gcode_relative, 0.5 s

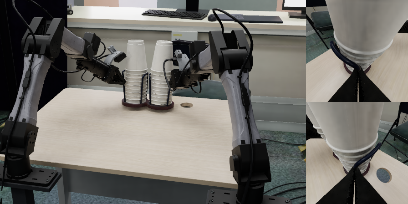R 550 -19 107, 53 67 -52, 70 -69 -17, 3. L 553 171 103, 48 -64 -59, -73 -67 13, 3. Camera -868 -253 641, 90 19 -39, 21 -98 0

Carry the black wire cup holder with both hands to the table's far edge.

T1 G91 G1 X-0.9 Y-1.3 Z-13.4 A-0.3 B-0.3 C0.3 S41.5
T2 G91 G1 X-1.7 Y0.0 Z-14.5 A-0.3 B-0.1 C-0.2 S41.7
